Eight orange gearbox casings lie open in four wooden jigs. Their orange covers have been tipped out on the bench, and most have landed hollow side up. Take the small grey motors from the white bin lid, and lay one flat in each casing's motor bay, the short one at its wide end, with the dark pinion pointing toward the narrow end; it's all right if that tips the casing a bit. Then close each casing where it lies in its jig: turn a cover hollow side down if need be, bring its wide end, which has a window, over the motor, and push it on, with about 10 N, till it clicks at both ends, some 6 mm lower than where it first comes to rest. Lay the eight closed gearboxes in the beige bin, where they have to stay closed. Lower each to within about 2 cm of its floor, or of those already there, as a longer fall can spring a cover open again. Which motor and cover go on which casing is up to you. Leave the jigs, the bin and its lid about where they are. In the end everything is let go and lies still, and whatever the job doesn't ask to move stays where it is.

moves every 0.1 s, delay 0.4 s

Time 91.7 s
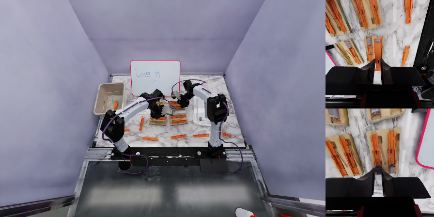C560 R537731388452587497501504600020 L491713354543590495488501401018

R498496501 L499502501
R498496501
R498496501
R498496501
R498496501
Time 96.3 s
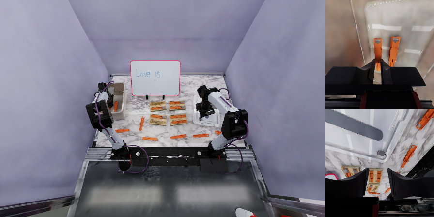C560 R571717361522597502517498402062 L387729386476590536597524505018

R514530500499504491500 L494502499500498504490
R514526498498502491500 L495502498499498503490
R514521496497502491500 L497501498
R514518494496501491500
R514517492495501491500
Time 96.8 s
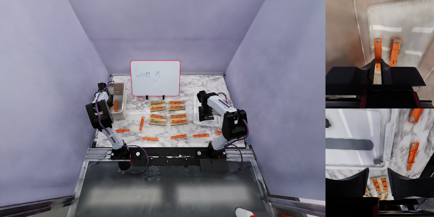C560 R574725359528596499494501400062 L386729387474589537597525506018

R514517491495501491500
R514517491495501491500
R513515492495501492500
R510508496497500494500
R506502499500500496500
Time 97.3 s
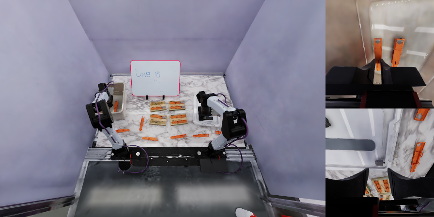C560 R574727360529596500493503400062 L385729386472589536596528507018

R503500500
hold
hold
R499498500
R499498500
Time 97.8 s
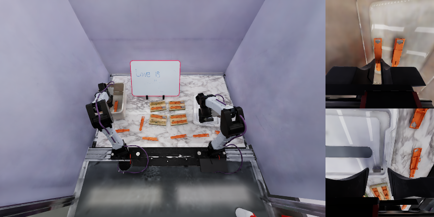C560 R578731358536593496492499400062 L385729386472589536596528507018

R499498500
R498498500
R498498500
hold
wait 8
R498500501499498501500 L500500501500500500514
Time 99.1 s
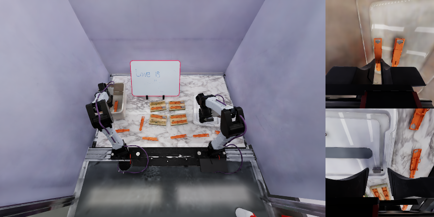C560 R578731358536593496492499400062 L385729386472589535596528507018

R497499502499497501500 L500500501500500500513
R497499502499497501488 L500493501500500500512
R498499502499497501488 L501488499
R498499502500497501483 L505468500
R498499502500497501491 L509450500
R498499502500498501477 L514428500
R498499502500499500483 L520414498
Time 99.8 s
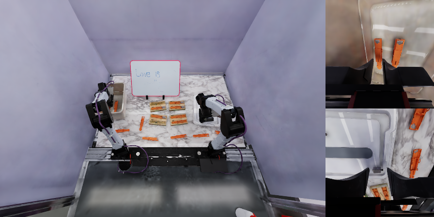C560 R578731358536593497492499400055 L385728387471589536596528507030

R498499503500499500462 L528413489499504500500
R499500502500500500469 L532420479497507499500
R499499500500497500470 L545445460494516497500
R500499499499494500470 L555465447491525496500
R499498500499482500490 L567483436491535495500
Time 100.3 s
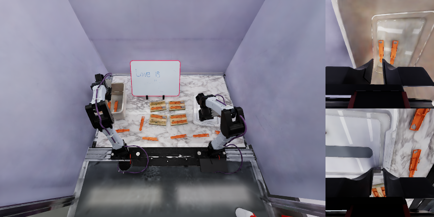C560 R578731359536593497494499400031 L387708392472588539596528507030

R499497502500471500490 L574492433491543494500
R498497504501459500490 L577499434492547493500
R498499505502452499490 L576500437493548493500
R499502504501447498490 L576504439493549492500
R498504506501445498490 L576505438493549492500
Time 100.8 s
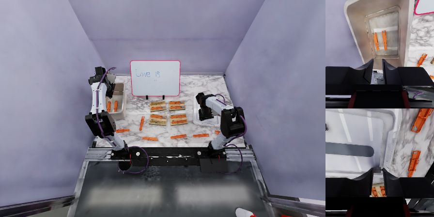C560 R577730359535593499503498400031 L404688380482589541596526486030

R497504507501444499490 L573515438492547492500
R496503509502443500490 L570524439492545493500
R496503509502443500490 L565540441491542494522
R495502510503443500490 L560551446491539494522
R496504510503447501490 L557558450492537494516
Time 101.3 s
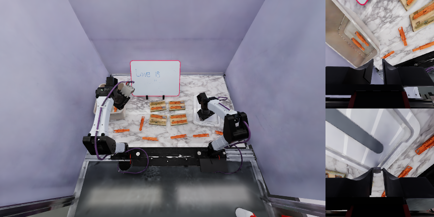C560 R577729359530594516555497416031 L432685359511591539575518436030

R496505510503450501490 L557559456495535493500
R496506508504462501490 L558557460497534492500
R496507507504473501490 L559556462498533491500
R496505506504484501490 L552552468498527491500
R498503507504491502490 L545550474498522491500
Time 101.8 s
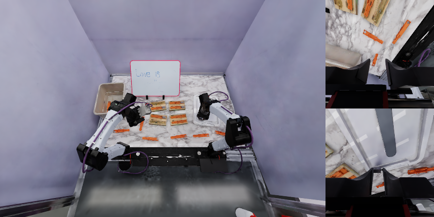C560 R576729361513595529594497467031 L455701337530594516534505406051

R499503506504496502490 L532545484498513493500
R499503506504498502490 L522541491499507494500
R499503506504500502518 L515533495499503494500
R499502505504500501518 L511528496499501494500
R499500504503501501517 L508520496499501495500
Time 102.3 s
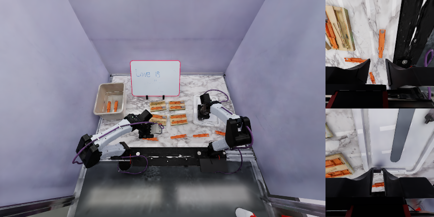C560 R575730361504595530600498494031 L473721323537593498495500400051

R500499503 L506514495499502496500
R500495502 L505509493498502497500
R500491500 L503507492498502498500
R500481499 L501508491497502499500
R500470499499502500500 L499508491496502499500
